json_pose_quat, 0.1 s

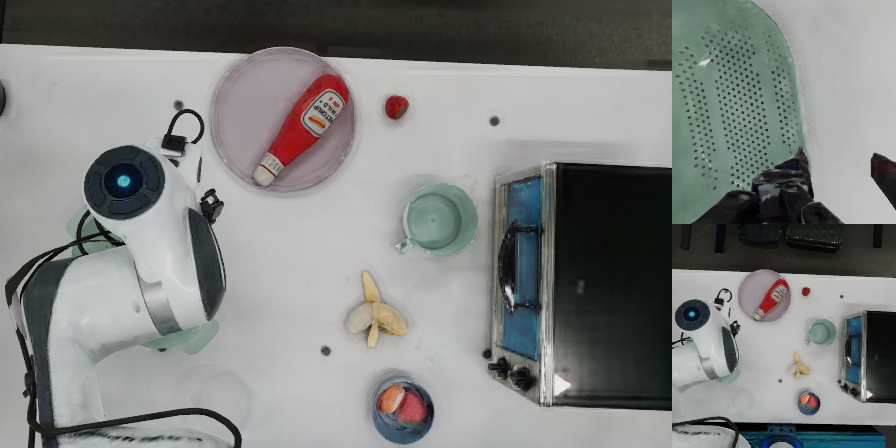R 520 228 185, -8 8 -99, 61 -78 -11, 41. Camera 509 24 1058, 4 -3 -100, 2 -100 3
{"arm": {"position": [0.520, 0.228, 0.185], "rotation": [0.051, -0.944, -0.325, 0.026], "gripper": 0.041}}

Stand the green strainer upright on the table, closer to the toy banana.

{"arm": {"position": [0.520, 0.237, 0.173], "rotation": [0.056, -0.936, -0.346, 0.027], "gripper": 0.042}}
